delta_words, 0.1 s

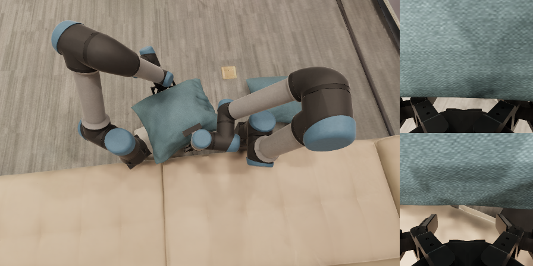R -16 1066 269, -8 98 16, 88 -1 48, 85. L -195 1153 593, 30 80 -53, -88 0 -48, 85. Camera 1534, 0 95 30, 100 0 0

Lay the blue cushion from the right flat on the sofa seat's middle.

R right 6 up 5 near 19 tipaway 2 cw 1 tipleft 1 open 1 L right 16 up 13 near 19 tipaway 1 cw 1 open 1
